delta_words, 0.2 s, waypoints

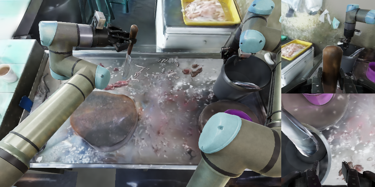R 458 703 557, 9 100 0, -99 8 13, 47. L -35 511 524, 85 40 35, 39 -1 -92, 32. Camera 1015, 0 88 47, 100 0 0

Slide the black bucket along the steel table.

R right 3 down 39 away 9 tipaway 1 cw 2 open 1 L left 1 away 3 ccw 1 tipright 1 close 32
